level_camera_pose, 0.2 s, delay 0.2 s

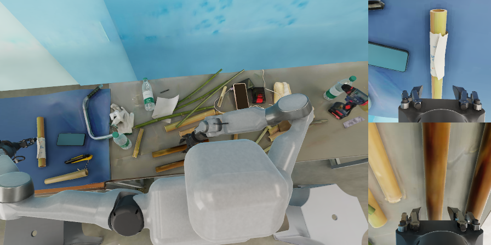R -25 1182 273, -49 86 -12, 23 0 -97, 57. L -840 1081 289, -13 87 48, -96 0 -27, 64. Camera 1198, -1 94 34, 100 1 0
R494796318451586488523500403057 L290770322487587548404500473064

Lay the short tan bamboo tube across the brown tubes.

R494789318451586488523500403057
